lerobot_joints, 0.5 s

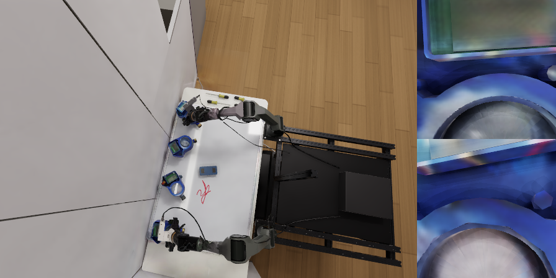R joints 8 129 -103 -27 50 61, 532 -309 85, 37 -29 -89, -63 -78 -1, 86. L joints 9 121 -91 -5 34 9, 525 380 88, 47 2 -88, 5 -100 0, 86. Camera 342 119 1288, 4 -24 -97, -99 -16 0
{"right_j1.pos": 8.3, "right_j2.pos": 128.7, "right_j3.pos": -103.4, "right_j4.pos": -27.3, "right_j5.pos": 50.3, "right_j6.pos": 61.2, "right_grip.pos": 86, "left_j1.pos": 9.0, "left_j2.pos": 120.7, "left_j3.pos": -90.9, "left_j4.pos": -5.0, "left_j5.pos": 34.2, "left_j6.pos": 8.7, "left_grip.pos": 85}

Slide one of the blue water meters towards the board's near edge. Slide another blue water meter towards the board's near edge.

{"right_j1.pos": 7.9, "right_j2.pos": 119.5, "right_j3.pos": -91.6, "right_j4.pos": -28.5, "right_j5.pos": 43.5, "right_j6.pos": 58.6, "right_grip.pos": 46, "left_j1.pos": 6.1, "left_j2.pos": 110.2, "left_j3.pos": -77.2, "left_j4.pos": -2.8, "left_j5.pos": 27.4, "left_j6.pos": 5.1, "left_grip.pos": 45}
